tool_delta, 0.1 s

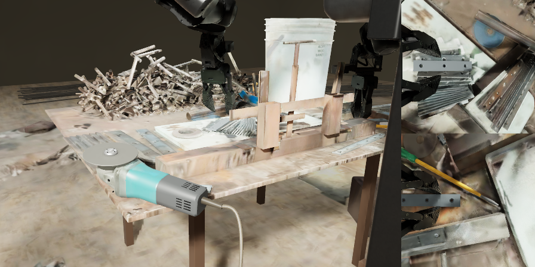R 597 333 1287, 0 100 0, -15 0 99, 30. L 66 272 1155, 13 95 28, 91 0 -42, 43. Camera 350, 0 29 96, 100 0 0

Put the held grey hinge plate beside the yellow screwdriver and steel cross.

R501501503500500500488 L500500500500500500501
